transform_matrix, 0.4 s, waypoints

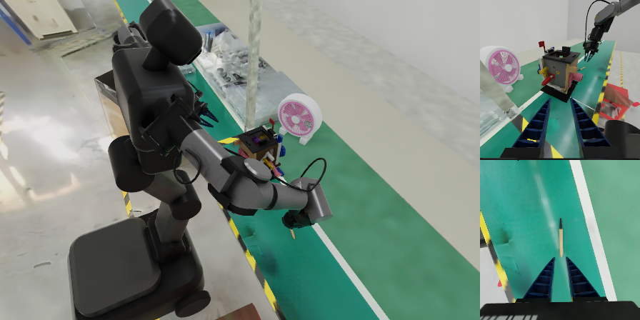R 335 -442 75, 7 26 -96, 96 -27 0, 22. L 233 114 199, 55 -79 -27, -81 -58 2, 38. Camera -130 -892 1081, 31 62 -73, 90 -43 1
right matrix: 0.260 0.963 0.071 0.335 0.928 -0.270 0.255 -0.442 0.265 0.000 -0.964 0.075; gripper: 0.022
left matrix: 0.170 -0.815 0.554 0.233 -0.208 -0.580 -0.788 0.114 0.963 0.018 -0.268 0.199; gripper: 0.038

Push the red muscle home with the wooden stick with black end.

right matrix: 0.256 0.964 0.077 0.338 0.929 -0.267 0.256 -0.442 0.268 0.006 -0.964 0.128
left matrix: 0.172 -0.814 0.554 0.234 -0.209 -0.580 -0.787 0.114 0.963 0.019 -0.270 0.199
